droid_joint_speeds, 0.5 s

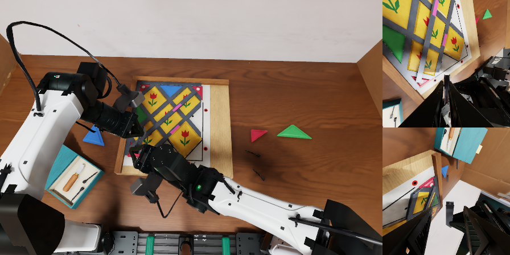R joints 62 88 50 9 3 -109, 240 136 179, 49 73 -47, -4 56 83, 54. L joints -3 94 83 -78 33 21, 294 144 198, 0 -53 -85, -40 -78 48, 8. Camera 48 -1 751, 43 -1 -90, 1 -100 2

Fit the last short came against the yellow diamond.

[0.00, 0.03, 0.01, 0.02, 0.00, 0.00, 0.39, 0.00, 0.00, 0.00, 0.00, 0.00, 0.00, 1.00]
